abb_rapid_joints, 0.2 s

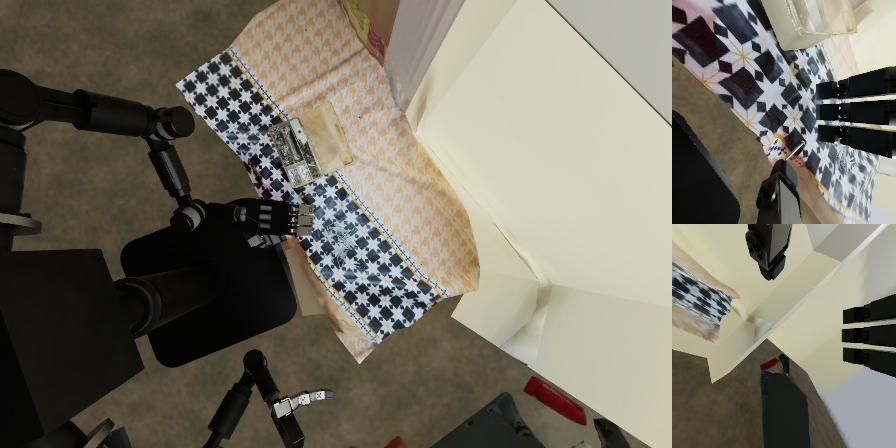R joints 95 -73 -123 -49 86 -126 -10, 344 -468 196, 92 0 -39, -1 100 -3, 114, tips -112 -40 144, -161 -174 131, -136 -196 131, -109 -214 123. L joints -115 -76 8 65 78 -77 62, 402 42 21, 17 -10 -98, 97 18 15, 59, tips -111 59 135, -121 127 134, -96 146 134, -70 164 128. Camera 519 -35 1200, 2 4 -100, 93 -37 0
T_ROB_R: MoveAbsJ [95.2,-72.6,-123.4,-48.8,86.2,-126.1,-10.4], vmax, fine, tool0;
T_ROB_R: g_MoveTo 114.0;
T_ROB_R: Set_thumb [-111.7,-40.4,144.2];
T_ROB_R: Set_index [-161.4,-173.5,130.6];
T_ROB_R: Set_middle [-136.3,-195.7,130.5];
T_ROB_R: Set_ring [-109.2,-214.0,122.9];
T_ROB_L: MoveAbsJ [-115.5,-76.5,8.4,64.6,77.9,-77.2,62.0], vmax, fine, tool0;
T_ROB_L: g_MoveTo 59.1;
T_ROB_L: Set_thumb [-111.0,59.4,135.2];
T_ROB_L: Set_index [-120.5,127.3,134.2];
T_ROB_L: Set_middle [-95.6,146.3,134.0];
T_ROB_L: Set_ring [-70.3,163.6,128.2];

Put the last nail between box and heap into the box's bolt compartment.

T_ROB_R: Set_index [-160.7,-172.7,131.0];
T_ROB_R: Set_middle [-135.7,-195.0,130.9];
T_ROB_R: Set_ring [-109.0,-213.8,123.0];
T_ROB_L: MoveAbsJ [-115.3,-76.8,8.3,63.7,78.0,-77.2,61.4], vmax, fine, tool0;
T_ROB_L: g_MoveTo 58.2;
T_ROB_L: Set_index [-120.4,127.1,134.2];
T_ROB_L: Set_ring [-70.3,163.5,128.2];
